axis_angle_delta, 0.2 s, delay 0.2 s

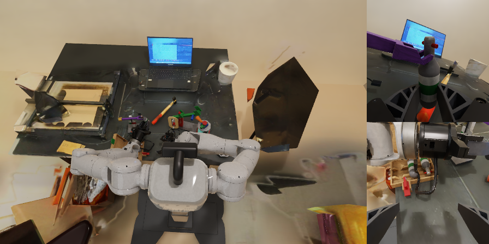R 299 140 97, 17 72 -67, 97 -23 0, 85. L 470 254 99, 97 -25 -5, -22 -91 36, 26. Camera -198 -22 1261, 50 2 -86, 5 -100 1

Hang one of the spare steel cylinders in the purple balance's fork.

right position: 0.0 0.0 0.0; rotation: -0.62 -0.13 -0.78 0.1; gripper: 8.6
left position: -0.3 1.5 -0.8; rotation: 0.99 0.16 0.01 8.8; gripper: 0.0
